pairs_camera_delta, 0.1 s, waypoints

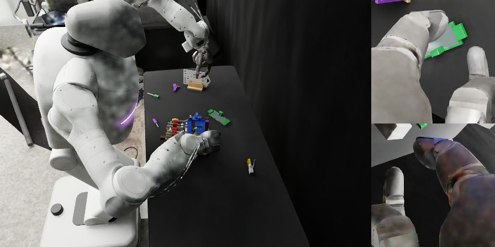R 95 58 1182, 1 5 100, -100 -9 1, 21, tips -44 -80 196, -42 -107 196, -24 -78 97, -5 -82 91, 16 -87 80. L 70 -247 1410, -37 88 31, 54 -7 84, 30, tips -46 76 197, -45 114 197, -25 77 99, -5 79 94, 14 83 85. Camera 1058, 0 -69 -73

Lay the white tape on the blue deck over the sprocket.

R: position x=+0 y=+0 z=+0 rotation rx=-0.1 ry=+0.0 rz=+0.2 grip=+3 thumb thumb_x=+0 thumb_y=-1 thumb_z=+0 index index_x=+0 index_y=+0 index_z=+0 little little_x=+0 little_y=+0 little_z=+0 | L: position x=+8 y=-14 z=+17 rotation rx=+1.4 ry=-0.7 rz=-0.7 grip=-1
